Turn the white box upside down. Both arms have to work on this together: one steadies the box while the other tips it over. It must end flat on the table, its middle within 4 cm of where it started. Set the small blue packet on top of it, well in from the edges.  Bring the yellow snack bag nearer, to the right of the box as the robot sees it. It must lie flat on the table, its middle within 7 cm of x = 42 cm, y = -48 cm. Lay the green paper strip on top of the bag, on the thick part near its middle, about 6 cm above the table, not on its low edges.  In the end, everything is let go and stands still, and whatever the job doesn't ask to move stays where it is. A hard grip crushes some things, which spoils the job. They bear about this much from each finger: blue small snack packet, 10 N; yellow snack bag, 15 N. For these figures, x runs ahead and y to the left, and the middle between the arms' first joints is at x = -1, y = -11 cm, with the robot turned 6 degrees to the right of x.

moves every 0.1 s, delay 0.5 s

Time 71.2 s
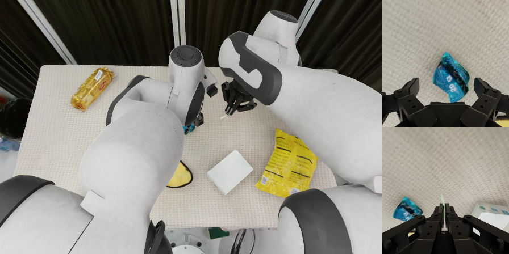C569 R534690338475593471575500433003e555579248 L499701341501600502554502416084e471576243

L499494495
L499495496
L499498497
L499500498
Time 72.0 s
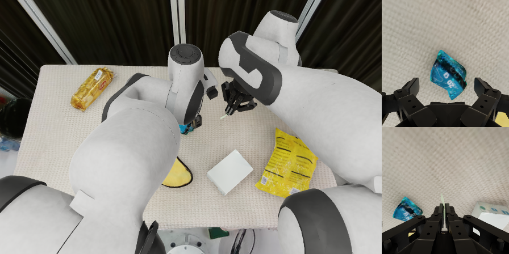C569 R534690338475593471575500433003e555579248 L499699339501600500550500413084e469574243

L501501502
L501501502
L501501502
L501501502
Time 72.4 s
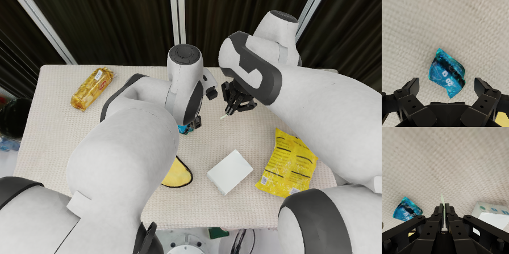C569 R534690338475593471575500433003e555579248 L499699338501600500550500413084e469574242

L501501502
L501501502
L501501502
L501501502
L501501502
L500501502
hold
L500504500504499502500
L500507499507497504500
L500511498509496506500
L499514495509496506500
L498516496506497505500
L496516497503497504500
L493517499502497503500
L492516501501498502500
L493513501501498502500
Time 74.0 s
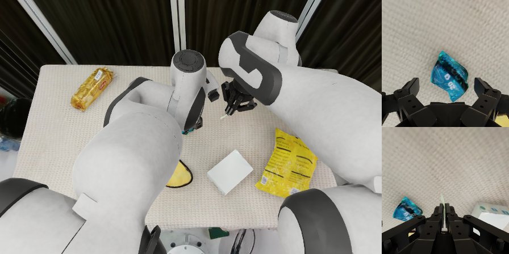C569 R534690338475593471575500433003e555579248 L500701339498600508551508414084e471574242

L495511501
L496510501
L497509502
L498510502
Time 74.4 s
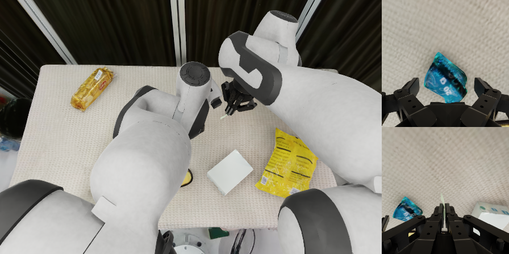C569 R534690338475593471575500433003e555579248 L500706338496599510551511415084e473576241

L498510502
L499509502
L500508502
L501506502
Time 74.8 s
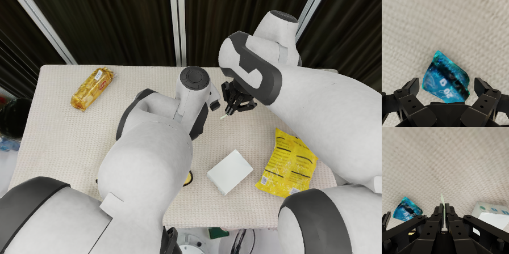C569 R534690338475593471575500433003e555579248 L499709338494599510551512414084e474578242

L501504502
L501502502
L501502502
L501502502
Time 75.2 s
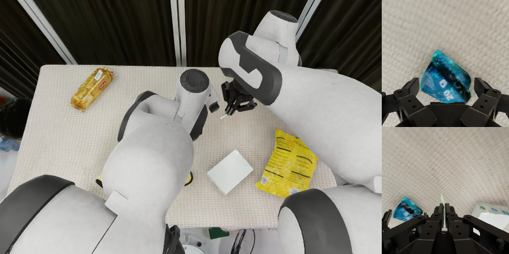C569 R534690338475593471575500433003e555579248 L498712338494599510550512414084e475579243

L501502502
L501502502
L501501502
L501501502
L501500502
hold
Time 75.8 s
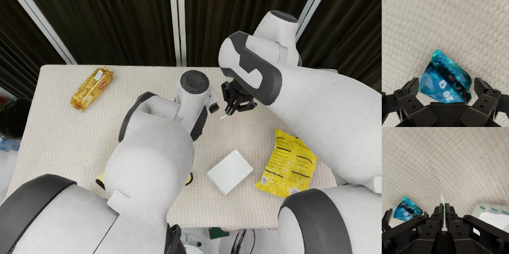C569 R534690338475593471575500433003e555579248 L498712338494599510551512415085e475579243

hold
hold
hold
hold
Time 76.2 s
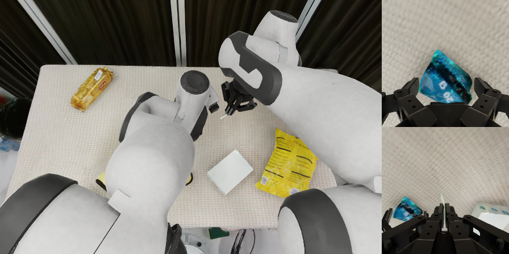C569 R534690338475593471575500433003e555579248 L499712338494599511552512415084e475579243

L499500500500500500487
L499500500500500500487
L499500500500500500488
L499498499
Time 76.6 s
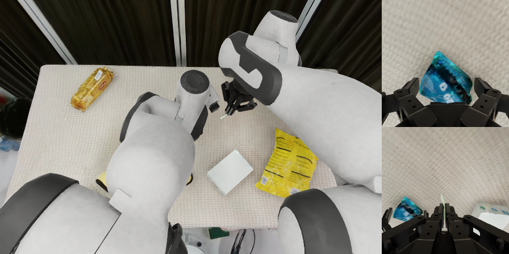C569 R534690338475593471575500433003e555579248 L499712338494599511552512416084e475579243

L499499498
L499499498
L499499498
L499499498
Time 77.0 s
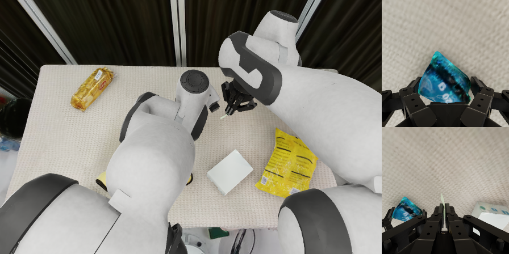C569 R534690338475593471575500433003e555579248 L499712338494599511553512416071e475579243

L499499498
L499499498
L499499498
L499499498
L499499498
L499499498
L499499498
L499499498
L499499498
L500499498
L500499498
L500499498
L500499498
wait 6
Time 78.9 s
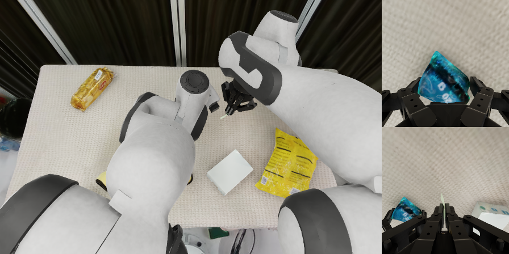C569 R534690338475593471575500433003e555579248 L499712338494599511553512416071e475579243

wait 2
L500498501
L500497501
L500495501
L500494500
L499492500
L499491499
L498490499
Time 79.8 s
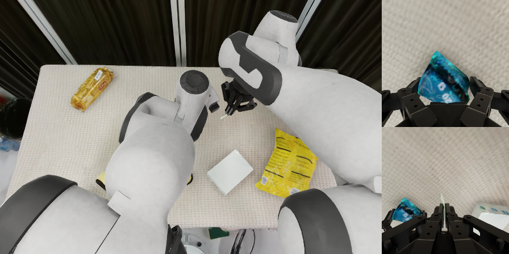C569 R534690338475593471575500433003e555579248 L499712338494599511553512416071e475579243

L497489498
L497491498
L496492497
L496495497
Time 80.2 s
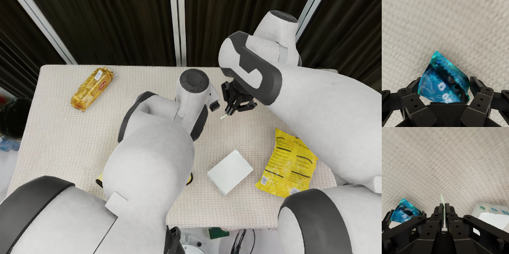C569 R534690338475593471575500433003e555579248 L499710338495599512553512416071e475578242

L496497497
L496499497
L496499497498501502500
L497499498
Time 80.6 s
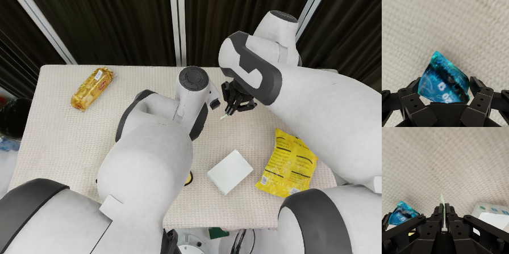C569 R534690338475593471575500433003e555579248 L500707339496599512553513416071e474576241

L498499499
hold
hold
hold
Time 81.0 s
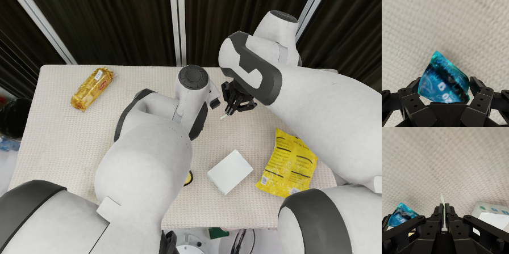C569 R534690338475593471575500433003e555579248 L499706338495599511553512416071e474576241

hold
hold
R508498494 L501492501500502500500
R516497488 L501485501500504500500
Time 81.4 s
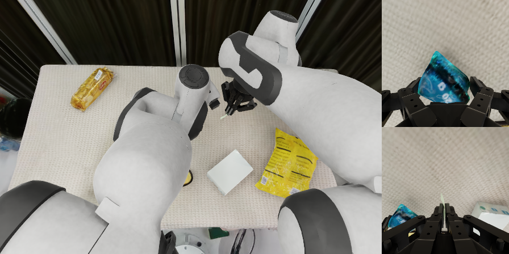C569 R534690338475593471575500433003e555579248 L499706338494599510552512416071e474575241

R527494480 L502473500500506500500
R536491472 L502464498500507500500
R541488465 L508461490500507500500
R543485462 L513463481500507499500
R535486465 L514472478500506499500
R532487466 L518484470500506499500
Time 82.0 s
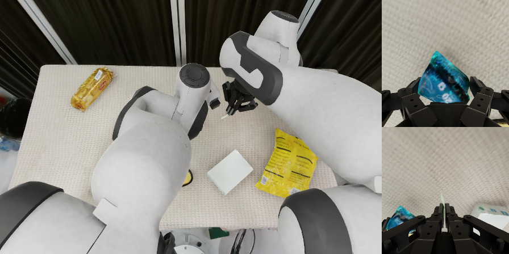C569 R536690338475593471574499433003e556578248 L499703338494599511550512414071e473574240

R530489467 L521492465500505500500
R530491467 L523498463500504500500
R532492466 L526500461500504500500
R534493465503499499497 L528500462501503499500
